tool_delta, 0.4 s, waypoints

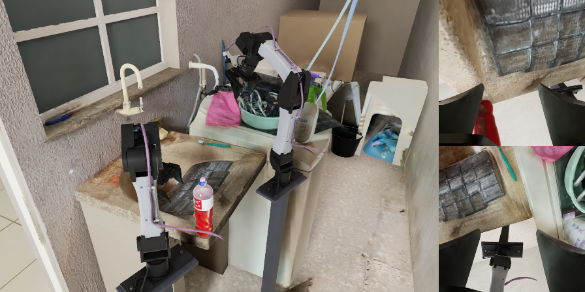R 100 480 1262, -34 88 34, 71 1 70, 87. L -170 729 909, 20 95 25, 42 -32 85, 86. Camera 795, 0 51 86, 100 0 0

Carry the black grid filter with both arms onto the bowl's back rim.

R500500500 L495497514503497493501
